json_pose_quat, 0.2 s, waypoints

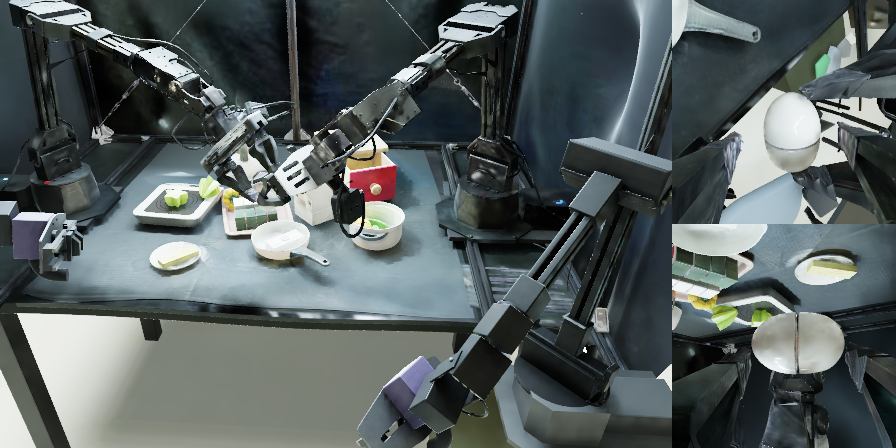R -224 -54 182, 34 62 -71, -87 48 0, 57. L -208 -36 183, -25 -64 -72, -26 -68 69, 59. Camera -1017 -215 598, 86 6 -51, 7 -100 0
{"right": {"position": [-0.224, -0.054, 0.182], "rotation": [0.330, -0.468, 0.796, 0.196], "gripper": 0.057}, "left": {"position": [-0.208, -0.036, 0.183], "rotation": [0.365, 0.913, -0.169, -0.071], "gripper": 0.059}}

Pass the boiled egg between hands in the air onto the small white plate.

{"right": {"gripper": 0.053}, "left": {"position": [-0.213, -0.043, 0.178], "rotation": [0.367, 0.912, -0.167, -0.073]}}
